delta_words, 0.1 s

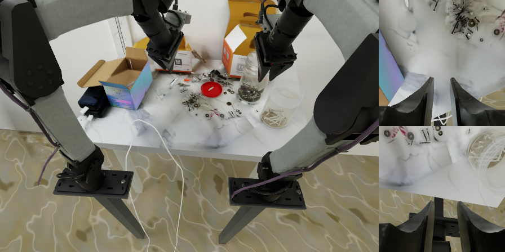R 227 350 467, -4 94 33, 99 0 13, 28. L -60 378 545, 29 86 42, 84 -2 -54, 20. Camera 571, 2 78 62, 100 -2 0

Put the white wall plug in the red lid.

R right 0 L left 9 down 16 near 4 tipnear 3 tipleft 3 open 1
